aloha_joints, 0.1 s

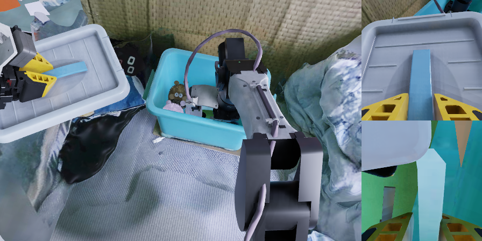R joints 13 137 112 -51 2 -81, 507 -54 26, 24 3 -97, 97 6 24, 19. L joints 38 111 109 -85 57 95, 379 291 262, 54 -64 -54, -80 -58 -12, 22. Camera 110 -15 704, 45 9 -89, 20 -98 0
[0.665, 1.940, 1.899, -1.482, 0.999, 1.656, 0.24, 0.233, 2.399, 1.953, -0.885, 0.030, -1.407, 0.20]

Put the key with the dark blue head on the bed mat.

[0.665, 1.940, 1.899, -1.482, 0.999, 1.656, 0.12, 0.238, 2.366, 1.893, -0.832, 0.044, -1.380, 0.07]
